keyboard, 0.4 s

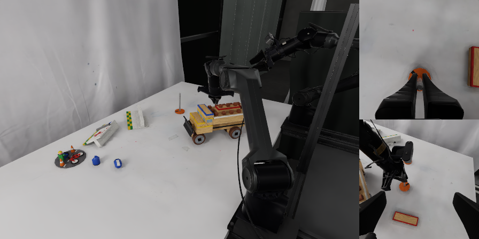R 326 241 966, -79 55 27, 25 -11 96, 100. L 175 411 969, 17 86 49, 94 1 -34, 7. Camera 497, 0 47 88, 100 0 0

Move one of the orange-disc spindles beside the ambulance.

L> s1 x7
